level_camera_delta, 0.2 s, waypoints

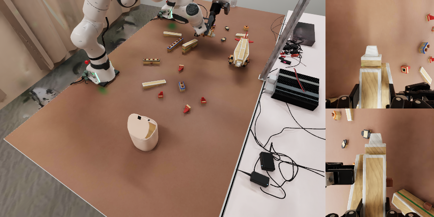R 260 682 1269, 33 71 62, -33 70 -63, 32. L 321 675 1291, -34 70 -62, -33 -71 -62, 45. Camera 848, -3 78 62, 100 3 0

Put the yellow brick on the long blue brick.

R506496496500501499468 L493507501500501500499
